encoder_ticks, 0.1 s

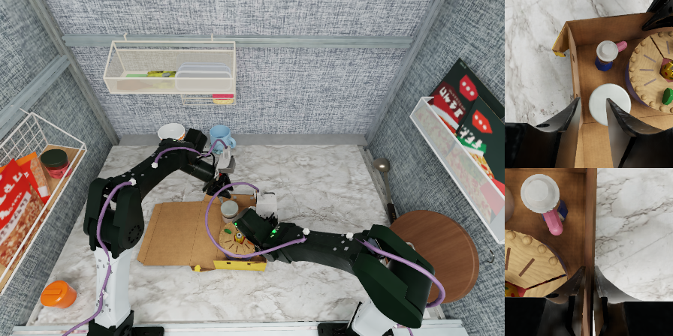R joints 52 97 53 -15 38 40, 292 -76 58, 74 -7 -67, -2 -100 8, 8. L joints -19 125 107 -57 56 72, 400 42 131, -13 -83 -54, -99 15 1, 27. Camera -76 -17 806, 65 -2 -76, -2 -100 1
2637,3148,2649,1876,2480,2500,8,1830,3474,3262,1400,2685,2863,27

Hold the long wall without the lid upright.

2641,3139,2651,1900,2515,2503,7,1773,3517,3351,1441,2588,2735,28
